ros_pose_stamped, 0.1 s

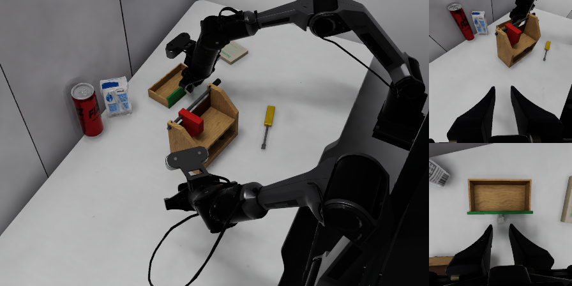R 506 -138 58, 31 -6 -95, -18 -98 0, 27. L 307 206 142, 49 -51 -71, -72 -69 1, 29. Camera -14 731 1023, 30 -57 -77, -89 -46 0
right_pose: {position: {x: 0.5056, y: -0.1375, z: 0.0577}, orientation: {x: 0.984, y: -0.087, z: 0.158, w: 0.014}}
right_gripper: {position: 0.0272}
left_pose: {position: {x: 0.3071, y: 0.2055, z: 0.1417}, orientation: {x: 0.851, y: -0.360, z: 0.351, w: 0.152}}
left_gripper: {position: 0.0290}

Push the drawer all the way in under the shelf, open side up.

right_pose: {position: {x: 0.5117, y: -0.1388, z: 0.0433}, orientation: {x: 0.983, y: -0.088, z: 0.158, w: 0.014}}
right_gripper: {position: 0.0280}
left_pose: {position: {x: 0.3071, y: 0.2055, z: 0.1417}, orientation: {x: 0.851, y: -0.360, z: 0.351, w: 0.153}}
left_gripper: {position: 0.0296}
